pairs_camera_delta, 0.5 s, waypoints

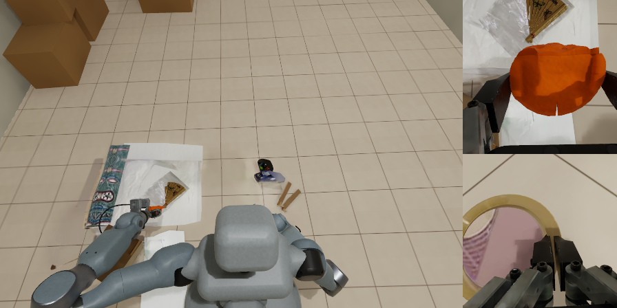R 113 373 1550, -45 2 90, 68 -64 35, 4. L -408 296 1254, -1 6 100, 100 -8 2, 75. Camera 1609, -3 -51 -86

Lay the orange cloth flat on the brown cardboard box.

R: position x=-104 y=-41 z=+28 rotation rx=-0.3 ry=-3.2 rz=-5.0 grip=-4 | L: position x=-181 y=+88 z=-32 rotation rx=-0.5 ry=-0.6 rz=-0.5 grip=-3
